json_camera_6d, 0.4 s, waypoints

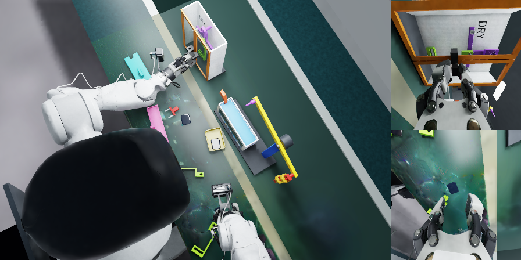R 113 298 1066, -3 -2 100, 99 -13 3, 50. L -16 -310 1208, 74 -65 16, 0 -23 -97, 15. Camera 1213, 0 -23 -97
{"right": {"position": [0.113, 0.298, 1.066], "rotation": [-0.130, -0.991, -0.025, 0.991, -0.131, 0.028], "gripper": 0.050}, "left": {"position": [-0.016, -0.310, 1.208], "rotation": [-0.669, -0.723, 0.171, 0.002, -0.232, -0.973], "gripper": 0.015}}

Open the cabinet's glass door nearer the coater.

{"right": {"position": [0.113, 0.299, 1.066], "rotation": [-0.130, -0.991, -0.025, 0.991, -0.131, 0.028], "gripper": 0.049}, "left": {"position": [-0.036, -0.277, 1.200], "rotation": [-0.761, -0.631, 0.149, 0.004, -0.234, -0.972], "gripper": 0.010}}
